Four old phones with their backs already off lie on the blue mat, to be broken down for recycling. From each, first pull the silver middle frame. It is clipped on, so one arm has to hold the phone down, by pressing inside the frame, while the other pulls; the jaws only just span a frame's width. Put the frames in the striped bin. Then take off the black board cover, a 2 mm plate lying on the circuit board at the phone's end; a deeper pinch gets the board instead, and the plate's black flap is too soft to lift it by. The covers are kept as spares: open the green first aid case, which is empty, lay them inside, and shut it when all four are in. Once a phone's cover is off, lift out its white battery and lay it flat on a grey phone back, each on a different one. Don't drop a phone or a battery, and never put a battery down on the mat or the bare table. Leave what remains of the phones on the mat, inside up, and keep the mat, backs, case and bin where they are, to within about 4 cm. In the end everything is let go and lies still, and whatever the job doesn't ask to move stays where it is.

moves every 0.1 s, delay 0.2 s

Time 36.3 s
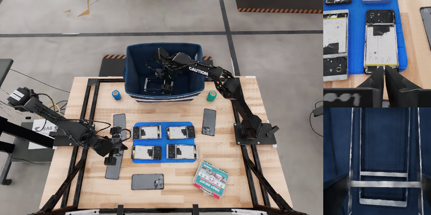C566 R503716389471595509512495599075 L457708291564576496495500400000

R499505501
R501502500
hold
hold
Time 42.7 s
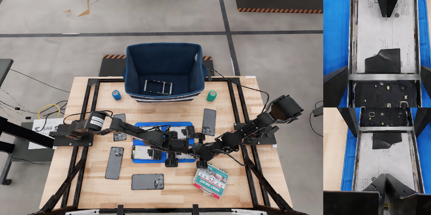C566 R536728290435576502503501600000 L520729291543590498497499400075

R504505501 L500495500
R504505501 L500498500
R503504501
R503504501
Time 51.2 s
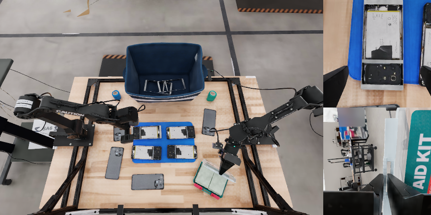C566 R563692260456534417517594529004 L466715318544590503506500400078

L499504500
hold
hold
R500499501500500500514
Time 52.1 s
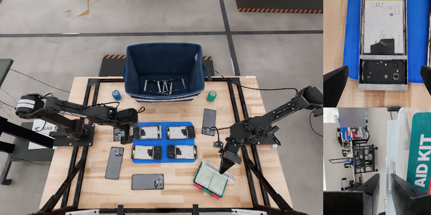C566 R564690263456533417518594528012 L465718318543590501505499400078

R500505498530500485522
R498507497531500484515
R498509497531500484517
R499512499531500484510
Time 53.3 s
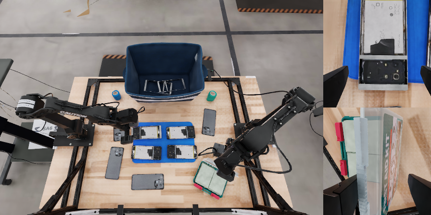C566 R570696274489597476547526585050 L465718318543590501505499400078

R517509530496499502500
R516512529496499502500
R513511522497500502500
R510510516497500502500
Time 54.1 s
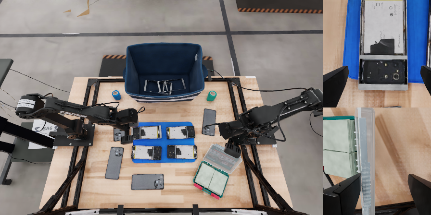C566 R579701290485593468544536582050 L465718318543590501505499400078

hold
R501490501
R501479502
R494471505502499501460
R488468507503498502460
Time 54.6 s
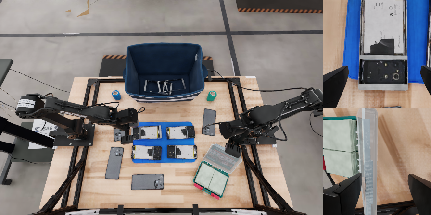C566 R580697290485593468545536582050 L465718318543590501505499400078

R469478513505496506463
R453489517507495509482
R442496520509493511500
R438496521510492512500
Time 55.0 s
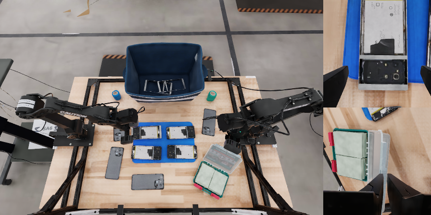C566 R568688295479594472538534586000 L465718318543590501505499400078

R437503522511493513500
R437509521511492513500
R439517521511492513500
R440521521511493513500
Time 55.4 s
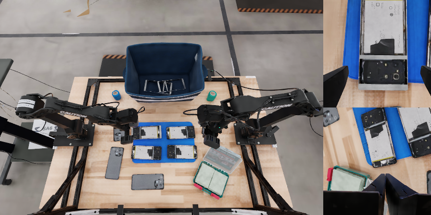C566 R543690303466592482523527594000 L465718318543590501505499400078

R442526520511493513500
R443529519510492513500
R445532519510492512500
R447533518510493512500
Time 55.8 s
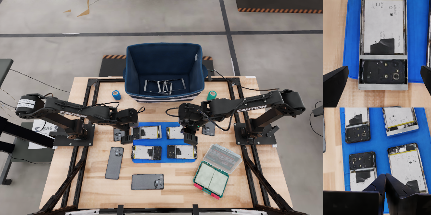C566 R519701311451587490508516598000 L465718318543590501505499400078

R454530515509494511500
R461526513508495509500
R472519510506496506500
R480514507504497504500
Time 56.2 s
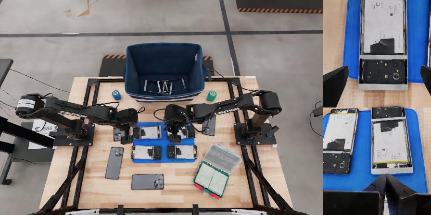C566 R501714318440579495497505600000 L465718318543590501505499400078

R491507504502499502500
R497502501
hold
hold
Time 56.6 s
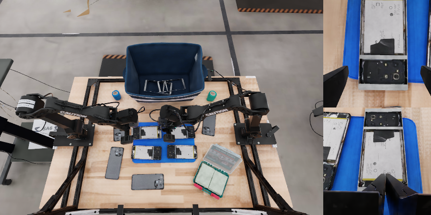C566 R496717319437577496495501600000 L465718318543590501505499400078

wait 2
R495507500 L504508500
R490513498 L508515500
R487519498 L510521500500501500500
R485520498 L511523500
R487516499 L509518500
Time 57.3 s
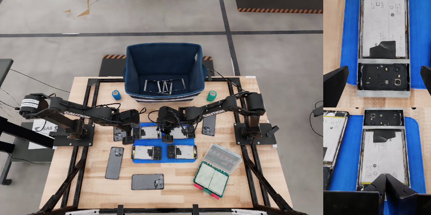C566 R493721319437577496494501600000 L468723318543590501505499400078

R490512500 L505513500
R492508500 L504510500
R493507500 L503509500
R498510500 L502505500500500501484
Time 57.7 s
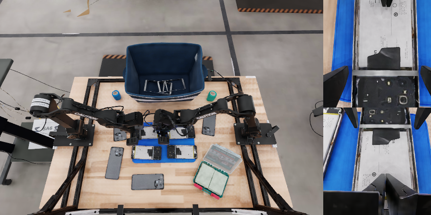C566 R488727319437577496494501600000 L470729318543590501504499400079

R504515501 L501501500500500501484
R505513500 L500500501500500500488
R506513499 L499501501500500500488
R505511500 L500499500501500500488
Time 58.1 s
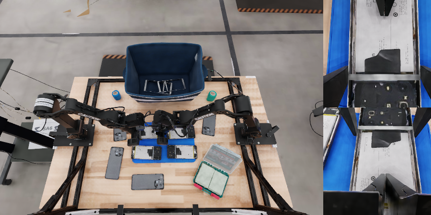C566 R487728319434575496494500600000 L471730318543591501504499400075

R506511500500501497500 L500498500
R505509500500501497500 L499496500
R505510500500500497500 L500493501
R505509500 L500492500
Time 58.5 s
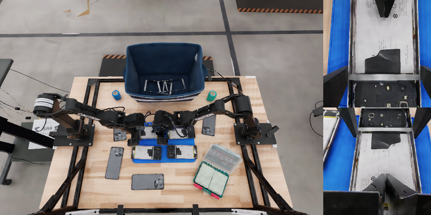C566 R487728319433574497495500600000 L471729318543590501504500400075

R505509501 L500492500
R505509500 L500495499
R505509500 L500498500
R505509500
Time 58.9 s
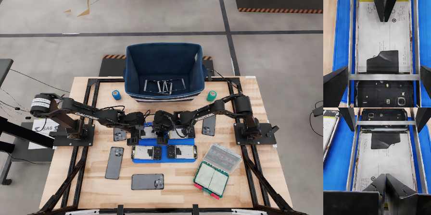C566 R487728319433574497495500600000 L471726318543590502504500400075

R505509500
R505509500
R504509500
R505509500
R505510500500500497500
R502499500
R498488500
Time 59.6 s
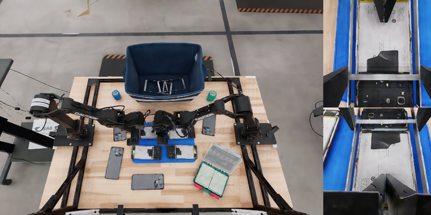C566 R487728319433574497495500600000 L471726318543590502504500400075

R506483500
R514480501
R520473501 L498489499
R524469500 L494480498
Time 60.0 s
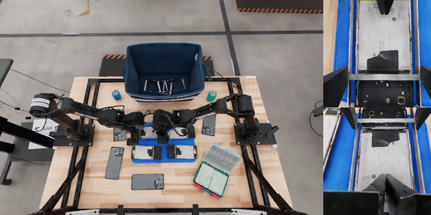C566 R490723319437577497495500600000 L471726318543590502504500400075

R523469501 L485465494502499501490
R520472501 L476457490505499502490
R515480500 L466451491509498502490
R512486501 L460450492511497502490
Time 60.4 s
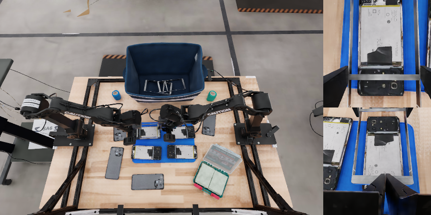C566 R498711319437577497495500600000 L465714316541591505504503400075

R506494501 L469444501512497500490
R503498501 L481439509511497498490
R501501500 L499438517508498497490
L511439521504498497490
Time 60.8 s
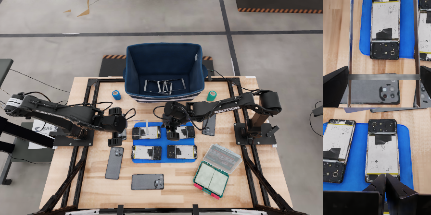C566 R501707319437577497495500600000 L454691316541589521508519402075

L520443528502498498490
L524447531501498498490
L528455538500498498490
L530460543500497498490
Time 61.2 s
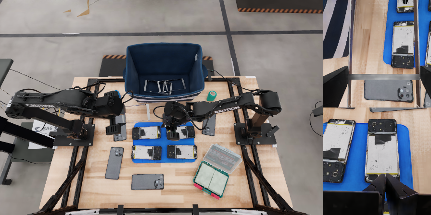C566 R501707319437577497495500600000 L461668326543586525512523403075

R490499499500500498540 L531471550500497498490
R479496499500500497540 L531478553500497498490
R461497499501500494540 L531494556498496499490
R450502498501501492540 L530506556497496500490
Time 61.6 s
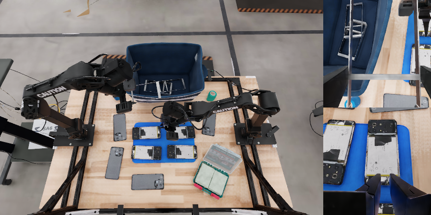C566 R497706319439579497495501600029 L474655346545585527517522404075

R446514497500501491527 L529523553496496502490
R448525497500500491513 L528532549496495502490
R460530499501500493500 L527544542495494503490
R471529499501500496500 L525549537495494503490
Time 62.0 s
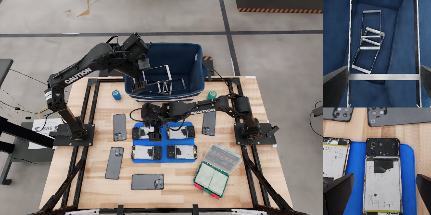C566 R476712318449586497495500600069 L485663368541587526523518404075

R481524499 L524554531494494503490
R487520500 L523556527494494504490
R493510500 L521558523495494504490
R497503500 L521559520495494504490
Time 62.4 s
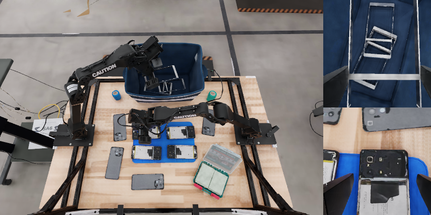C566 R468723318452588498495500600069 L495685381535591522530512405075

L519553516496495503490
L516546512497496502490
L513534509498497501490
L510527506
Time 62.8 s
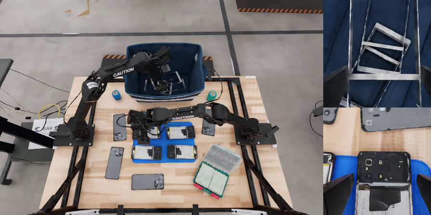C566 R467724318452588498495500600069 L502706387529594519536508407075

L505514503
L502504501
hold
hold
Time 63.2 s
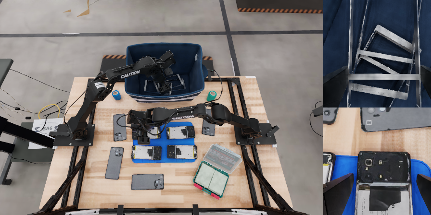C566 R467724318452588498495500600069 L504713389528594519537507408075

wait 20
R496503499499500503500 L500500500500500501514
R492506499499501506500 L500500501500500500505
R492510500499501504500
R492510500
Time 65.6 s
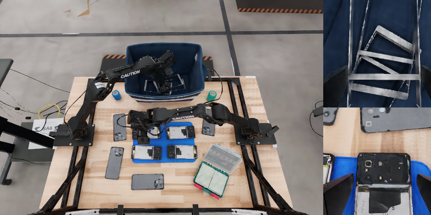C566 R466725318448586498496500600069 L504713389528594519538507408078

R494507500
R496506500
R498504499
R500502500
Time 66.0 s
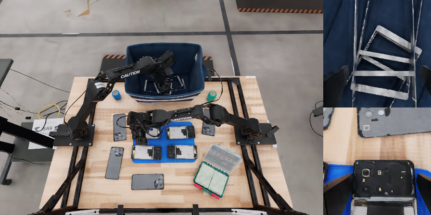C566 R463728318447585498496500600069 L504713389528594519538507408078

R500502500500500500491
R500501500500500500491
R501501500500500500494
R501501499500500500495
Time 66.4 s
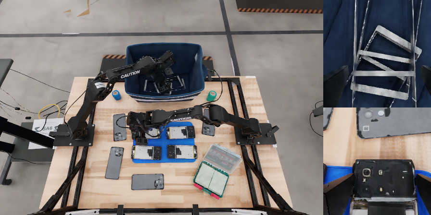C566 R463728318447585498496500600066 L504713389528594519538507408078

R500502500500500500495
R500500500500500500505
hold
hold
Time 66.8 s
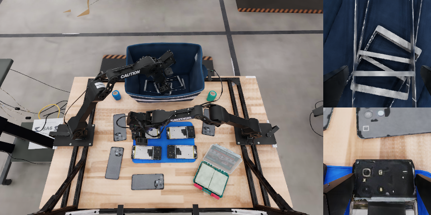C566 R463728318447585498496500600066 L504713389528594519538507408078

R500491500 L500489500
R500482500 L501479498
R507476495500497500500 L499461494500500497500
R514474492500495500500 L497450490501500496500
R530483481500491500500 L495441482501501494500
R541489474500488501500 L492440477501501494500
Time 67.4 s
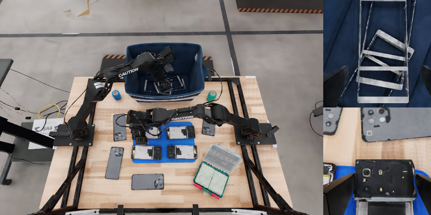C566 R466721316448585496493501600066 L504699388531593519538506408078

R548492467500485501500 L490443470501502493500
R551491466500484501500 L489445465501502493500
R553491466500483501500 L487452458501503494490
R553492467500483500500 L486457453501503495490
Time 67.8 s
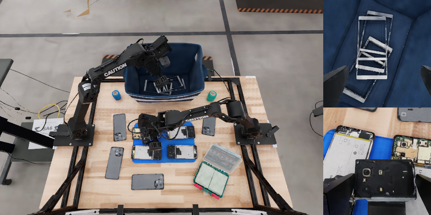C566 R484716304449585486474501597066 L501676376540589520536505407078

R552494467500484500500 L486467446501504497493
R552495466500484501500 L485474442501504499500
R553496465500484501500 L485487438500505501500
R554497466500484500500 L484497437500505502500
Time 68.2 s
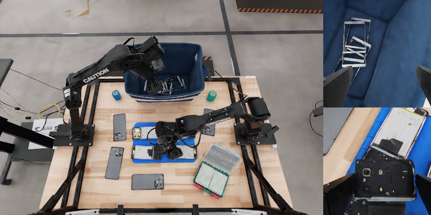C566 R505714291454585474453502588066 L496660355546587519531504405069

R553498466500484500500 L484515440500506504500
R552498466500483501500 L485528444500506506500
R553500466500483501500 L488544455499506508500
R553500466500484501500 L489553464498507509500
